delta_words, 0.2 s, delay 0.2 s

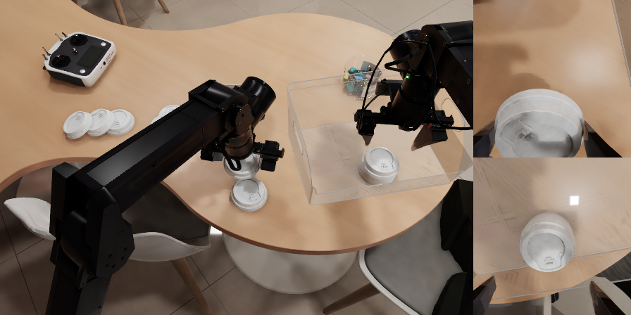R 284 585 422, 0 100 -1, 99 0 -12, 87. L -18 627 417, 5 97 25, 97 1 -22, 79. Camera 699, -4 83 56, 100 5 0

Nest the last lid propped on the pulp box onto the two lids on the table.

R right 0 tipaway 0 open 1 L right 6 down 7 near 29 tipnear 10 cw 2 tipleft 2 close 13
